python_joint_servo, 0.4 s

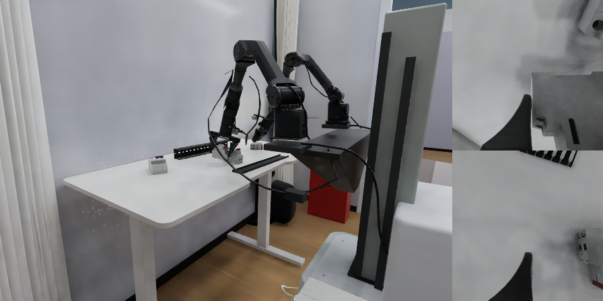R joints 5 130 -48 -26 -24 17, 395 -232 69, 51 23 -83, 28 -96 -9, 79. L joints -29 135 -76 26 32 22, 371 130 62, 16 13 -98, -95 -24 -19, 77. Camera -316 1052 314, 57 -79 -21, -81 -58 0
right.servo_j([0.079, 2.277, -0.839, -0.453, -0.425, 0.295])
right.gripper.move(0.079)
left.servo_j([-0.503, 2.364, -1.328, 0.452, 0.554, 0.384])
left.gripper.move(0.077)

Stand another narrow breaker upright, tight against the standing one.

right.servo_j([-0.112, 2.373, -0.701, -0.472, -0.877, 0.038])
right.gripper.move(0.080)
left.servo_j([-0.618, 2.510, -1.593, 0.436, 0.944, 0.529])
left.gripper.move(0.036)
